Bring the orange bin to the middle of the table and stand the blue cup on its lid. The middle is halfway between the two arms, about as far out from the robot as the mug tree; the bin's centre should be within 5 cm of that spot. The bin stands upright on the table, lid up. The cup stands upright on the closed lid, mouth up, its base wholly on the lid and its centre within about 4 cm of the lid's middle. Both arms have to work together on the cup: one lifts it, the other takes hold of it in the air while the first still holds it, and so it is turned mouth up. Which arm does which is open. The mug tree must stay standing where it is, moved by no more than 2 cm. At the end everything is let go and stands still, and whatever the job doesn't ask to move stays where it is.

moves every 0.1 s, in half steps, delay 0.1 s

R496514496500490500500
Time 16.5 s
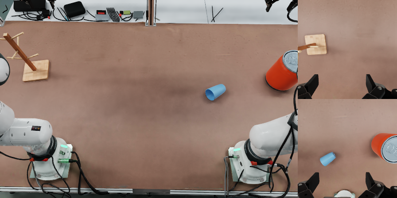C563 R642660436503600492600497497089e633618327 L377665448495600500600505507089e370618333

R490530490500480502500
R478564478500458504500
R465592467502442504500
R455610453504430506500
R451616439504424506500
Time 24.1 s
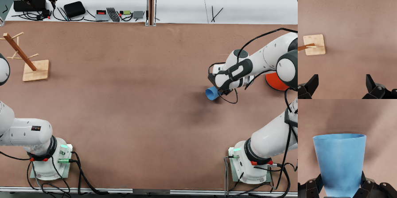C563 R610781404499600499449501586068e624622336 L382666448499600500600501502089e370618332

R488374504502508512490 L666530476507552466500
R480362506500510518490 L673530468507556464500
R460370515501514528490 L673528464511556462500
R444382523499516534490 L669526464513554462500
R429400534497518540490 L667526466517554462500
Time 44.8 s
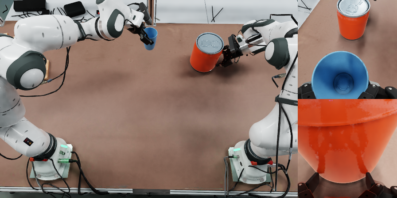C563 R607778460426567502504501600088e638652373 L503710445557581515526500404076e395627345

R418502518500482496500
R414502516500482496500
R420504516500482496500
R414504514502482496500
R410506514502482496500
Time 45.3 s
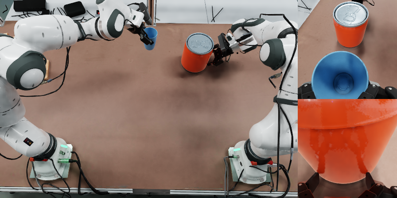C563 R592778461426567497497501600089e634654374 L503710445557581515526500404076e395627345

R420504514502482496500
R414504512502482496500
R410504510502482496500
R410504510502484498500
R406502508502484498500
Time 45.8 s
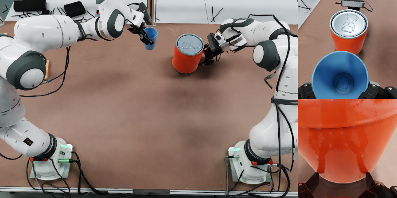C563 R576778460426567491489501599089e628656375 L503710445557581515526500404076e395627345

R404502506502482496500
R408502506502484496500
R404502506502484496500
R402502504502484498500
R408502504502484498500
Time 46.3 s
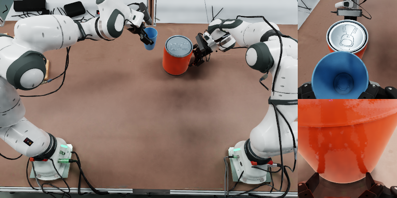C563 R559778458427567486482502598088e621658376 L503710445557581515526500404076e395627345

R406502502502484498500
R404502500502484498500
R408500502502486498500
R406500500504486498500
R404498500504486498500
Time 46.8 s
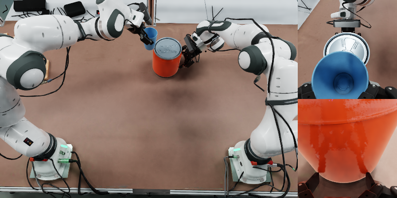C563 R542779455428567480476502597089e615662376 L503710445557581515526500404076e395627345

R408498498504486498500
R406498496504486498500
R402500496504486498500
R426500502504488498500
R436502503504490498500
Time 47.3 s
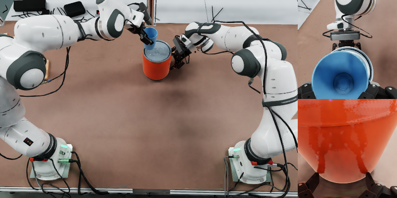C563 R526779450430567476469502595088e608665376 L503710445557581515526500404076e395627345

R444500505504490498500
R454498509504492498500
R462496511504494498500
R472494513e504522510
R482494514e508518510
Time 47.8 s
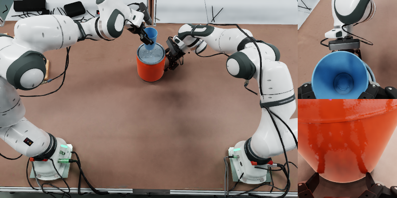C563 R519779449431568474467502594089e605667375 L503710445557581515526500404076e395627345

R498490520
R515486526
R541472535
R563458545
R559456541
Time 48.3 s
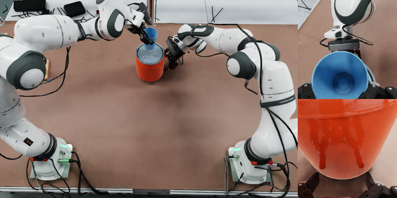C563 R522779451431568475468502595088e606667376 L503710445557581515526500404076e395627345

R569438539
R573424534502494502500
R577412532502492500500
R583402532502492500500
R571414526504492500500
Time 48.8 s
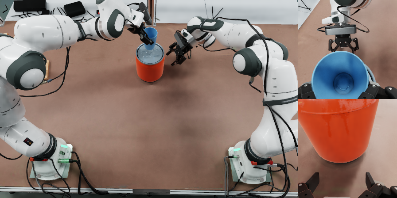C563 R534770457430567475468502595088e612664376 L503710445557581515526500404076e395627345

R556430521504494498500
R534454511502494498500
R520474502502494496500
R514484498502494496500
R512486498502494496500
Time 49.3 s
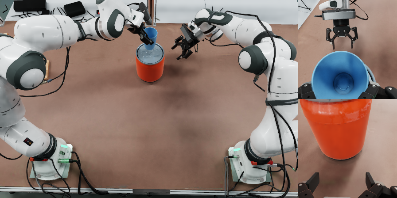C563 R539763460429566476468501595088e616660376 L503710445557581515526500404076e395627345

R500500500500500500500
hold
hold
R500498504
R502496506
R502496508
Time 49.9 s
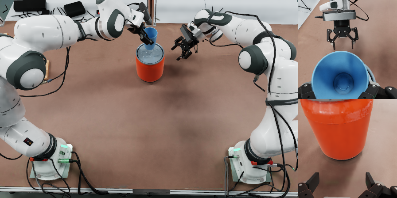C563 R539763459429566475468501595088e616660376 L503710445557581515526500404076e395627345

R504498506
R504498504
hold
hold
hold
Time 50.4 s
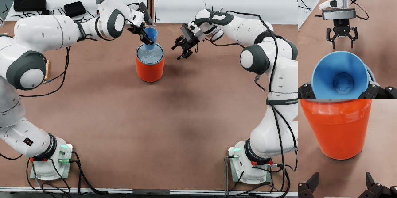C563 R540763460429566476468501595088e617660376 L503710445557581515526500404076e395627345

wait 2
L502506500
L504512500
L504514498
L506518498
L508520498
L508520498
L508520498
